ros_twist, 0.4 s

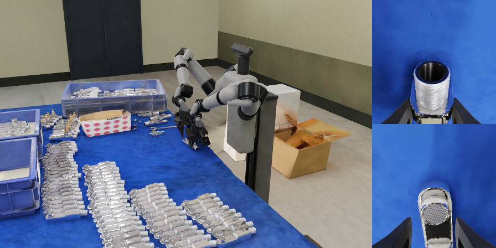R 286 -32 46, -1 10 -99, -100 -4 1, 34. L 274 55 25, 4 -31 -95, 99 14 0, 30. Camera 910 1703 780, -32 -88 -34, -94 34 0

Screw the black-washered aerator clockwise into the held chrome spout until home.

right_twist: {linear: {x: 0.001, y: -0.001, z: 0.000}, angular: {x: 0.00, y: 0.00, z: 0.00}}
right_gripper: {position: 0.034}
left_twist: {linear: {x: -0.001, y: -0.001, z: 0.000}, angular: {x: -0.01, y: 0.00, z: 0.00}}
left_gripper: {position: 0.017}
